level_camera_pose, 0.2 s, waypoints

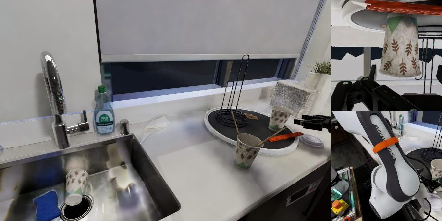R 637 332 712, -54 24 81, -83 0 -56, 88. Camera 446, 2 41 91, 100 -6 0
R659583428446524581417500444088

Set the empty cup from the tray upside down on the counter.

R656585432446524581417500444088
